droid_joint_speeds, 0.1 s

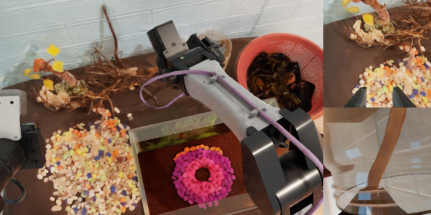R joints 16 127 99 -34 59 -113, 521 -229 144, 47 -76 -44, 88 46 15, 10. L joints -2 75 66 -37 6 6, 371 204 236, 68 -12 -72, -17 -99 0, 22. Camera 150 0 754, 37 -8 -92, -22 -98 0

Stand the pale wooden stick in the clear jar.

[-0.01, 0.01, 0.01, 0.02, -0.01, -0.02, 0.97, 0.00, 0.00, 0.00, 0.00, 0.00, 0.00, 0.75]
